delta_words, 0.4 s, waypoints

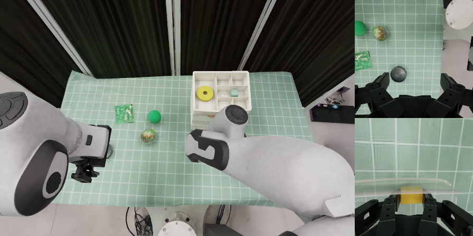R 118 836 226, -14 99 1, -99 -14 2, 35. L -238 565 110, 2 100 -1, -4 -1 -100, 85. Camera 869, -1 92 38, 100 1 0

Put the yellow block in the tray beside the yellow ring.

R left 9 up 142 near 1 tipnear 1 tipright 2 close 35
